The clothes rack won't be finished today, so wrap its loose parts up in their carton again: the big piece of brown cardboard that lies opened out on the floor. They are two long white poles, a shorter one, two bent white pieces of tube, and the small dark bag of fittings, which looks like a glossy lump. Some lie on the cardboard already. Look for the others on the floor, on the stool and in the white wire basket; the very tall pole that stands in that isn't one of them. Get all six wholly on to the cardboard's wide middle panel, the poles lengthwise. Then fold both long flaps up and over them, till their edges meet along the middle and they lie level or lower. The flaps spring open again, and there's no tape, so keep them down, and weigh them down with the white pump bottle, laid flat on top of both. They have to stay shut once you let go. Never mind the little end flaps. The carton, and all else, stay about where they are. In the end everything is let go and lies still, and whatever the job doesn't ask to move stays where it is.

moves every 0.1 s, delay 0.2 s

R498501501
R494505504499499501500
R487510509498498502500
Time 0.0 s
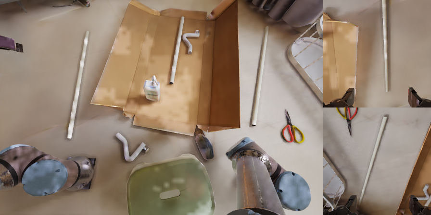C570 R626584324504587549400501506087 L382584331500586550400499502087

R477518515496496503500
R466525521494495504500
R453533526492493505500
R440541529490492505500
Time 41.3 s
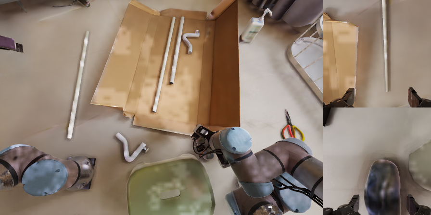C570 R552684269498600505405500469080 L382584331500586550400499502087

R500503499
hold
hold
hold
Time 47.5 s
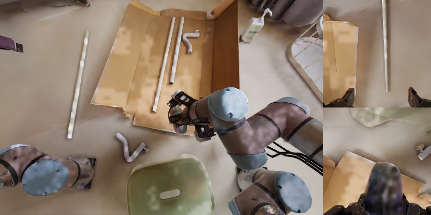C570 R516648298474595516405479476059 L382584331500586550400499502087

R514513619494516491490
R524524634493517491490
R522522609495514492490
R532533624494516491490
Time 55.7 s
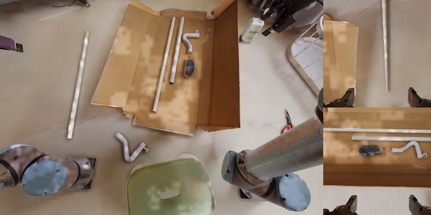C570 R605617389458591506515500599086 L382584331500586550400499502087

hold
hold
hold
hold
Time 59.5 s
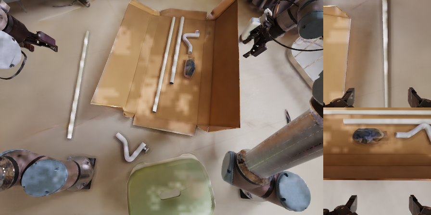C570 R603651389458591506516501599086 L381618359496596527400496499087

L474614535483496498500
L471623530483496497500
L476598521486497497500
L477593514488497497500
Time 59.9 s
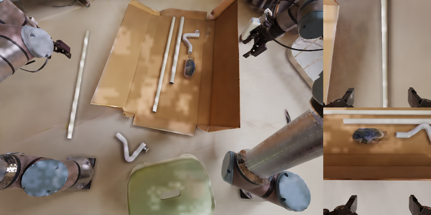C570 R603651389458591506516501599086 L375644368497599513400497496087

L479580509489497497500
L483565505492498498500
L488546503494498499500
L493528502497499499500
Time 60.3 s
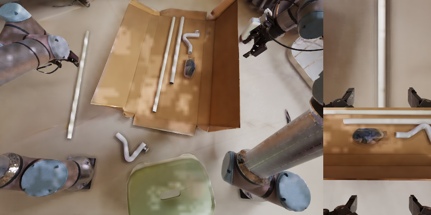C570 R603651389458591506516500599086 L370666372499600503400499494087

L496515501
L498507501
L499503501
hold
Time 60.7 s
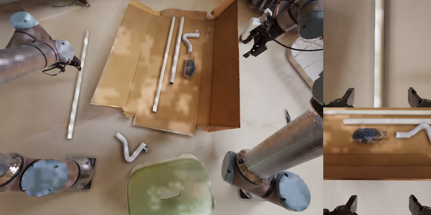C570 R603651389458591506516500599086 L368672372500600500400500493087

hold
hold
hold
hold
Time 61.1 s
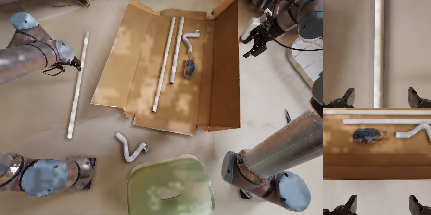C570 R603651389458591506516500599086 L368673372500600500400500493087

hold
L501515501
L502544501
L502559499
L502553498
L502539498
L502523498
L501512498
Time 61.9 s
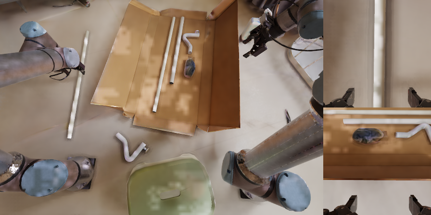C570 R603651389458591506516500599086 L368685373500600500400500493087

L501506499
L501503499
L501501499
hold
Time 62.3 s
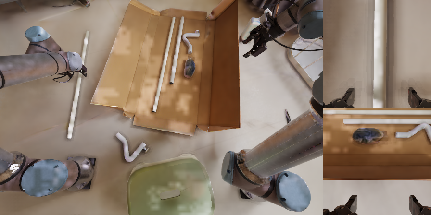C570 R603651389458591506516501599086 L368687372500600500400500493087

hold
hold
hold
L500499500500500500460
L500499500500500500460
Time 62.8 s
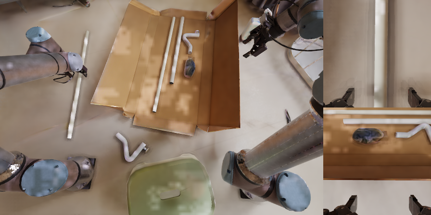C570 R603651389458591506516501599086 L368688372500600500400500493087

L500499500500500500460
hold
L500499501500500500460
L500500501500500500460
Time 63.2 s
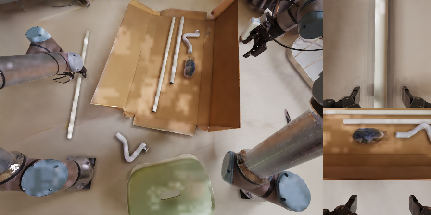C570 R603651389458591506516501599086 L368688372500600500400500493063

L500500501500500500460
L500500501500500500460
L500500500500500500467
L500501500500500500479
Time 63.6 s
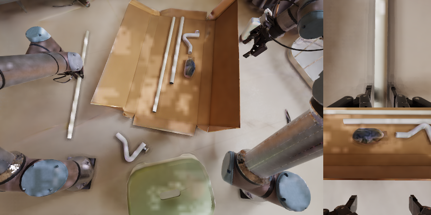C570 R603651389458591506516501599086 L368687372500600500400500493021

L500501500500500500479
L500501500500500500479
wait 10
L500491501
L500467505
L500432508
L500396508
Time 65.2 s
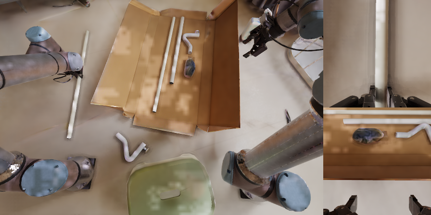C570 R603651389458591506516501599086 L368687372500600500400500493021

L500372503
L500394500
L499396493
L499417491
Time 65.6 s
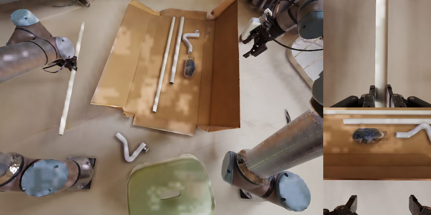C570 R603651389458591506516501599086 L368663375500600500400500493021

L499440492
L499461494
L500478496
L500488497
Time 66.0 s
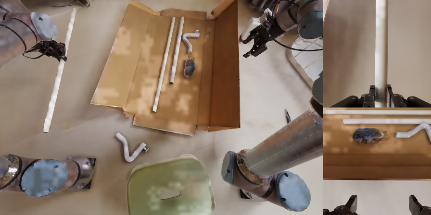C570 R603651389458591506516501599086 L368646373500600500400500493021

L500494498
hold
hold
L500503501
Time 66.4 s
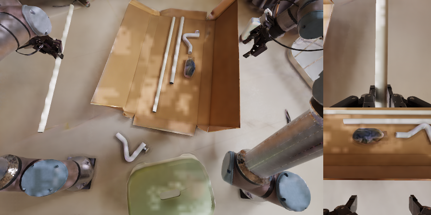C570 R603651389458591506516501599086 L368642372500600500400500493021

L500504501
L500504501
L500504501
L500503500
hold
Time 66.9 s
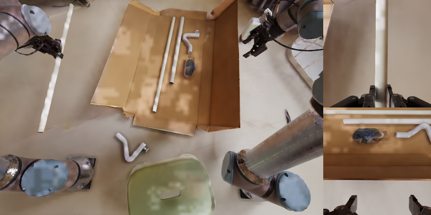C570 R603651389458591506516501599086 L368642372500600500400500493021

hold
hold
hold
hold
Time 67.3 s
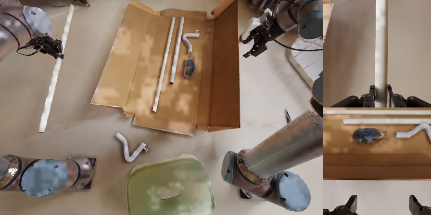C570 R603651389458591506516501599086 L368643372500600500400500493021

L510499509500501500490
L538499531500503500490
L582501562500506500490
L637505589500509500490
L623505577500508500490
L597505556500506500490
L630510558500507500490
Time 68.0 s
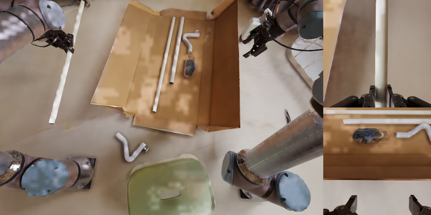C570 R603651389458591506516501599086 L389643388500600500400500498021

L601509542500506500490
L655516549500508500490
L626514536500507500490
L597511525500505500490
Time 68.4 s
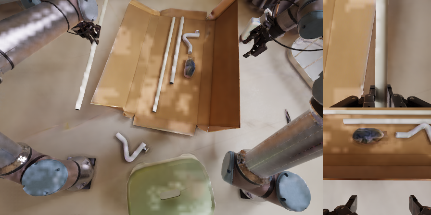C570 R603651389458591506516501599086 L415645401500600500400500504021

L631518521500506500490
L602515513500505500490
L642523509500507500490
L612518504500505500490
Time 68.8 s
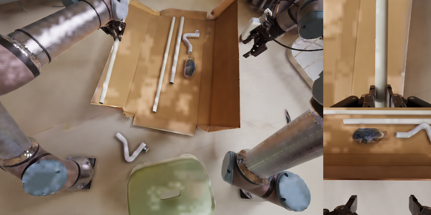C570 R603651389458591506516501599086 L444649408500600500400500509021

L624522498500506500490
L607519494500505500490
L580515494500504500490
L553510495
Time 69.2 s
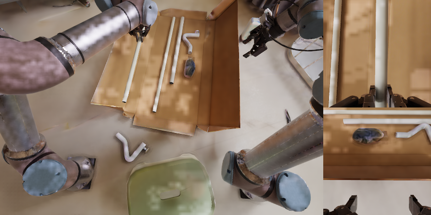C570 R603651389458591506516501599086 L473654409499600500401500514021

L529506497
L515503498
L507501499
L503500500
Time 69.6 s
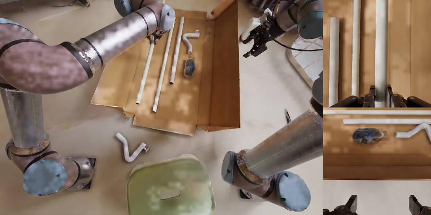C570 R603651389458591506516501599086 L485656408499600500401499516021

hold
hold
L498499500
L498500500
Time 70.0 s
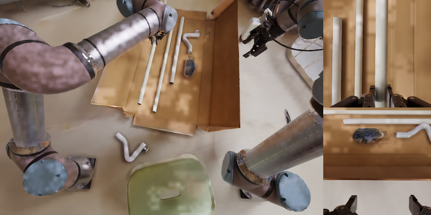C570 R603651389458591506516501599086 L486656408499600500401499516021

L498500500
L498500500
L498500500
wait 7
L502519501
L504560502
L504601501
L502614498
